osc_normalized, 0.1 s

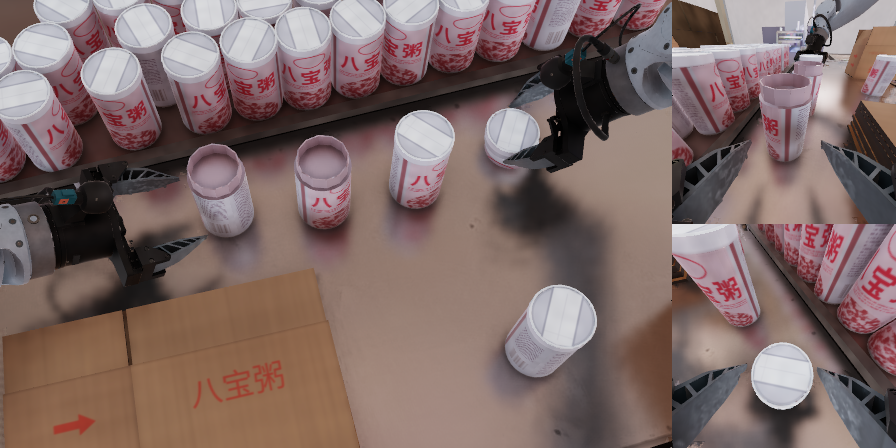R 522 -320 38, 28 54 -79, 89 -46 0, 81. L 515 92 55, 19 -89 -42, -98 -21 0, 82. Camera 113 26 797, 41 -12 -90, -28 -96 0

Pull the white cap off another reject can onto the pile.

[0.000, 0.000, 0.000, 0.000, 0.000, 0.000, -0.99, -0.001, -0.002, 0.000, 0.000, 0.000, 0.000, -0.99]
